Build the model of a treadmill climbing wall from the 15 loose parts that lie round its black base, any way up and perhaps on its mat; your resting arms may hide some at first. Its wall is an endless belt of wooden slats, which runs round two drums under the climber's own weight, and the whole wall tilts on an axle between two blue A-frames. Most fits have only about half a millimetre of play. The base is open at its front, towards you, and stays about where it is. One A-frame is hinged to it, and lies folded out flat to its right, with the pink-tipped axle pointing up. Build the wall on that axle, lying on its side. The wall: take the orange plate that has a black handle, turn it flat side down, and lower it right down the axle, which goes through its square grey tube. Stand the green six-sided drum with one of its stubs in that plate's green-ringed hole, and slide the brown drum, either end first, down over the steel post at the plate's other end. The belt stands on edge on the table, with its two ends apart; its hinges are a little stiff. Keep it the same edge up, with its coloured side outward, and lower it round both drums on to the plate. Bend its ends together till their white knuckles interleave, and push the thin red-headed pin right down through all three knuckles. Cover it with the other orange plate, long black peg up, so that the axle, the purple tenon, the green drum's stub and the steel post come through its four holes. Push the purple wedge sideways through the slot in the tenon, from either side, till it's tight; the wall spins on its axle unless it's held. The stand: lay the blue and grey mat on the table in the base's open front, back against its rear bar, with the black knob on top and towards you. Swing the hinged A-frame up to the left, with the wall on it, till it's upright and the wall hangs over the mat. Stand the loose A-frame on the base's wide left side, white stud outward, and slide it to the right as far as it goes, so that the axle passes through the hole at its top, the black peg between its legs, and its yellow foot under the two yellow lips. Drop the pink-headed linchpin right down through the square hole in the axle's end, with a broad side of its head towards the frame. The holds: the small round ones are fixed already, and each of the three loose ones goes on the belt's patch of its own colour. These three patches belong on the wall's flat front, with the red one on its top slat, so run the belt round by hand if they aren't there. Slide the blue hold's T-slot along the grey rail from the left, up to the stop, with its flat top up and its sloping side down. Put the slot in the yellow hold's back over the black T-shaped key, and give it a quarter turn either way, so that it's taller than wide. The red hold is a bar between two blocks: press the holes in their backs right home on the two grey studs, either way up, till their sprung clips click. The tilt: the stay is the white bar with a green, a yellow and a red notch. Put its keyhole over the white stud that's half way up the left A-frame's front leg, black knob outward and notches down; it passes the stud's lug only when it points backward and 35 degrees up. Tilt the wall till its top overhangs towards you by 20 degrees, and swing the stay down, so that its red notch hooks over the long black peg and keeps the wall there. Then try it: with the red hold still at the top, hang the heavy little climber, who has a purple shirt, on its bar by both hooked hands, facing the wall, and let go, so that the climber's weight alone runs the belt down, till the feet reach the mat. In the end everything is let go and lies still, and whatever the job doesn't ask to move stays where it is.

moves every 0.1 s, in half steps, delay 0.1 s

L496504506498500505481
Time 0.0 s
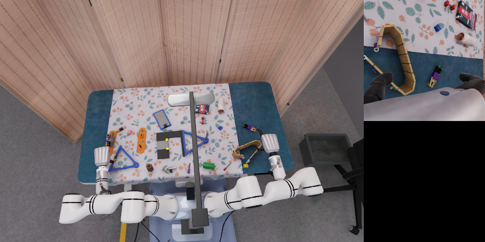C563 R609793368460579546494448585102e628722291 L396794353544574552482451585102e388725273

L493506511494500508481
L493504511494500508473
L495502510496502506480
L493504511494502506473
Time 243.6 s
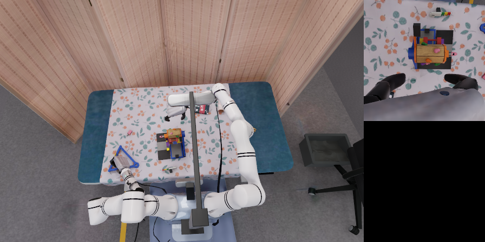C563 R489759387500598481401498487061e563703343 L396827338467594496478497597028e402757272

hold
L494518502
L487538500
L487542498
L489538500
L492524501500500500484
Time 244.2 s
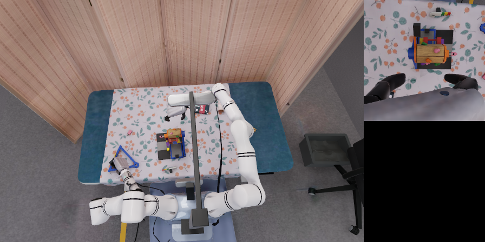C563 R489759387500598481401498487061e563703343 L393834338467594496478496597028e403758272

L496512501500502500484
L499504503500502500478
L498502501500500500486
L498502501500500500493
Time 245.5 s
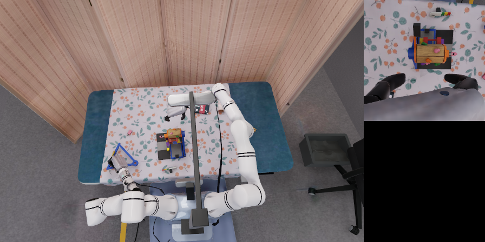C563 R489759387500598481401498487061e563703343 L393827339468595496478496598012e400754271

L496498499
hold
hold
hold
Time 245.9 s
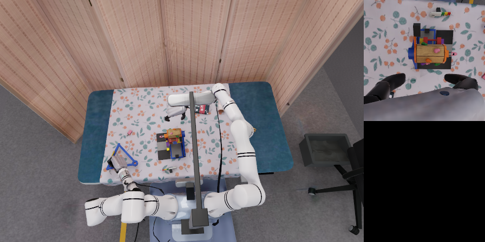C563 R489759387500598481401498487062e564702343 L392826338468595496478496598012e399754271

hold
R528512501500506500500 L515498505499498490493
R554526504500512500500 L527498511498496482493
R573532508500518500500 L533496514498496477493
R547520502500512500500 L522498509498498484493
R546520503500512500496 L522498509498498484493
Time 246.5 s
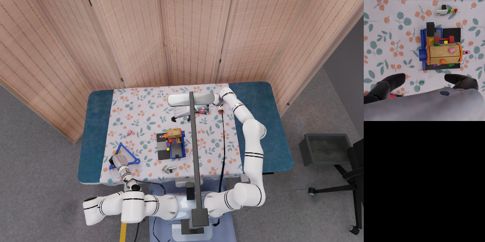C563 R499763387499598481400498495062e576700341 L397826340479598494475500597012e398752272

R554526504500514500500 L532498512497498480493
R570532505498516501500 L535496515498496477493
R546520503498510501500 L523498511498498484493
R546520503500512500500 L522498509498498484493
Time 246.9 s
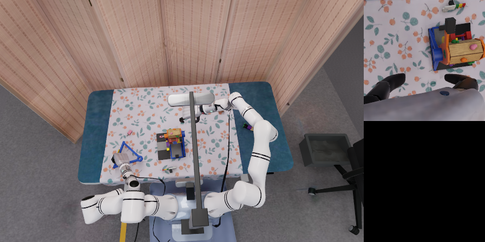C563 R510769388497598481400498504062e586699338 L402825342493599493473505596012e397750274

R556526503500514500500 L529498511499496479493
R572534504500516500500 L535498515498496477493
R546520503500512500500 L525498510499498485493
R545520501498512501500 L525498510498498484493
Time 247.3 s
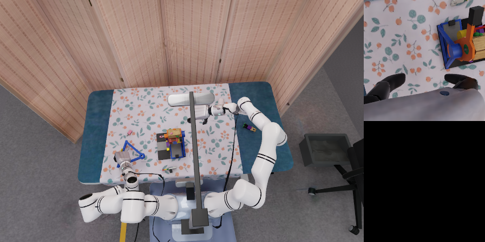C563 R521774388496598482401498513062e595700334 L407825344506599491472510595012e395747275

R554526502500514500500 L531498510499496479493
R570534505500516500500 L535496515500496477493
R546520503500512500500 L525498510498498484493
R546520503498512501494 L524498508498498484493
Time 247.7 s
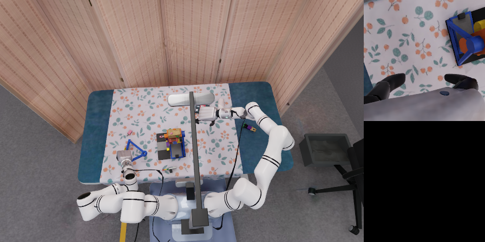C563 R532779389494598482402498522062e601701330 L413825346520598491471515595012e394745276

R554526502501512502494 L532498512499498479493
R569534503500516500500 L537496514498498477493
R545522501498512501500 L525498510498498484493
R545520501498512501500 L525498510498498484493
